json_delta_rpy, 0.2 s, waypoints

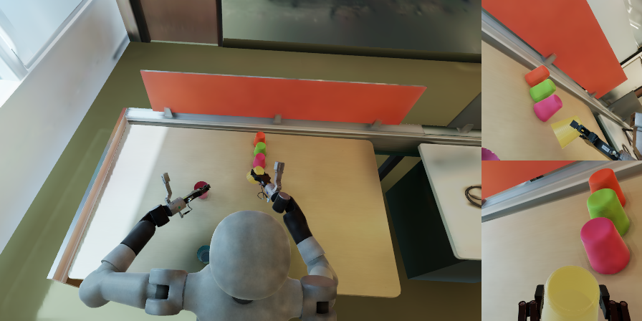R 630 -60 106, 83 39 -40, 20 -87 -44, 61. L 491 194 172, 70 -69 -19, -31 -53 79, 22. Camera -100 22 1344, 54 1 -84, 6 -100 3

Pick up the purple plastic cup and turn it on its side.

{"right": {"position": {"x": 2.5, "y": -5.4, "z": -7.3}, "rotation": {"roll": -8.6, "pitch": -2.0, "yaw": -0.9}, "grip": 0.67}, "left": {"position": {"x": -13.6, "y": 11.3, "z": -8.0}, "rotation": {"roll": 9.4, "pitch": -0.9, "yaw": -2.2}, "grip": 0.32}}
